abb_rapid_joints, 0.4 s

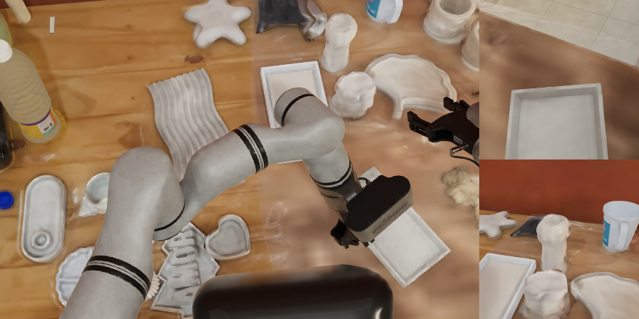R joints 3 104 -61 -115 -124 -77 159, 427 -315 122, 78 24 -57, 29 -96 -1, 63. L joints -99 -115 123 42 85 76 -89, 244 -178 53, -22 -36 -90, -49 84 -22, 5. Camera -27 60 990, 42 -5 -91, -11 -99 0
T_ROB_R: MoveAbsJ [2.5,103.6,-60.8,-115.2,-123.9,-77.3,159.5], vmax, fine, tool0;
T_ROB_R: g_MoveTo 62.8;
T_ROB_L: MoveAbsJ [-98.9,-114.8,122.5,41.6,85.4,76.4,-89.4], vmax, fine, tool0;
T_ROB_L: g_MoveTo 4.8;

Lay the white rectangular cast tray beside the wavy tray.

T_ROB_L: MoveAbsJ [-98.8,-110.3,121.3,44.2,84.1,79.5,-90.4], vmax, fine, tool0;
T_ROB_L: g_MoveTo 0.0;
